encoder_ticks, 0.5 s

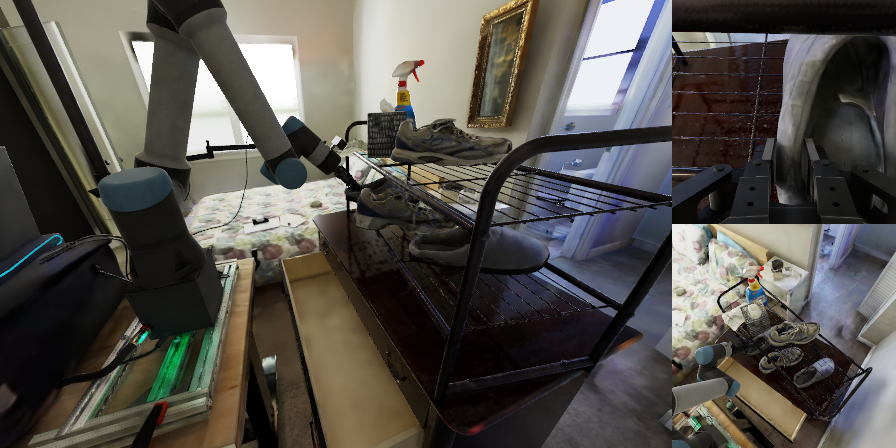R joints -172 -67 135 -203 -99 9, 540 173 216, 71 -5 -70, -8 -100 -1, 18. Camera 283 -555 442, 21 88 -43, 97 -26 -5
91,1286,3580,-261,924,2155,18

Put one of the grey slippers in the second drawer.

7,988,3627,166,1149,1980,0
